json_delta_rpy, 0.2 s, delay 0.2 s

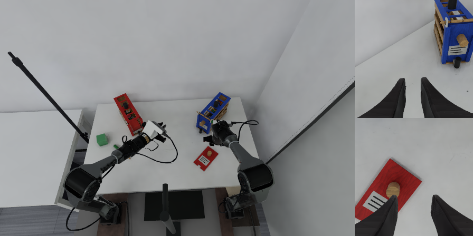R 288 -247 121, 15 -11 -98, -12 -99 9, 34. L 369 38 194, 72 -58 -37, -66 -75 -10, 15. Camera -150 -37 1032, 56 -1 -83, -4 -100 -2

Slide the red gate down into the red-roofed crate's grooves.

{"right": {"position": {"x": 6.8, "y": 7.4, "z": -6.7}, "rotation": {"roll": 2.5, "pitch": 2.4, "yaw": -10.5}, "grip": 0.39}, "left": {"position": {"x": -21.2, "y": 51.4, "z": 4.9}, "rotation": {"roll": 1.4, "pitch": 2.6, "yaw": 7.1}}}
